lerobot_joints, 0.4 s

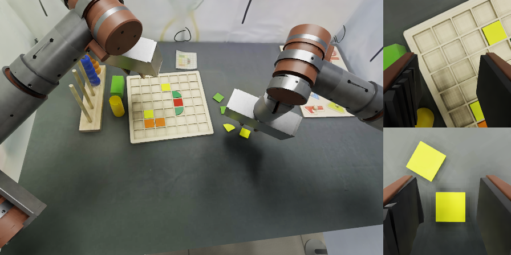R joints -33 96 33 -65 22 103 92, 477 -60 51, 32 -18 -93, -49 -87 0, 31. L joints -128 -82 128 -92 -19 97 -33, 604 227 110, 35 -12 -93, -34 -94 0, 32. Camera 205 163 564, 46 -12 -88, -8 -99 9
{"right_j1.pos": -32.8, "right_j2.pos": 95.9, "right_j3.pos": 33.3, "right_j4.pos": -64.9, "right_j5.pos": 22.2, "right_j6.pos": 103.3, "right_j7.pos": 91.8, "right_grip.pos": 43, "left_j1.pos": -127.8, "left_j2.pos": -82.1, "left_j3.pos": 127.8, "left_j4.pos": -92.5, "left_j5.pos": -19.2, "left_j6.pos": 97.3, "left_j7.pos": -32.6, "left_grip.pos": 44}

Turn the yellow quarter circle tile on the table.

{"right_j1.pos": -33.6, "right_j2.pos": 95.4, "right_j3.pos": 34.1, "right_j4.pos": -65.8, "right_j5.pos": 22.5, "right_j6.pos": 102.2, "right_j7.pos": 86.6, "right_grip.pos": 43, "left_j1.pos": -127.8, "left_j2.pos": -82.1, "left_j3.pos": 127.8, "left_j4.pos": -92.5, "left_j5.pos": -19.2, "left_j6.pos": 97.3, "left_j7.pos": -32.6, "left_grip.pos": 43}
